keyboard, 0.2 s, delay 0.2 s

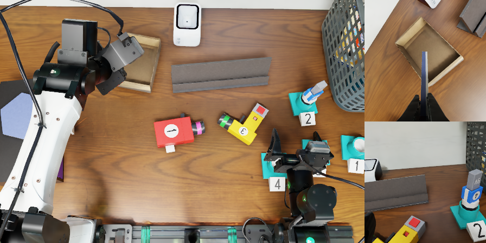R 290 718 216, 4 8 100, 100 4 -4, 98. L -149 652 372, 20 79 59, 58 39 -72, 7. Camera 900, 2 94 33, 100 -2 0

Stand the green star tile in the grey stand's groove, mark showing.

L> d15 f7 w8 k3 e4 l7 x7
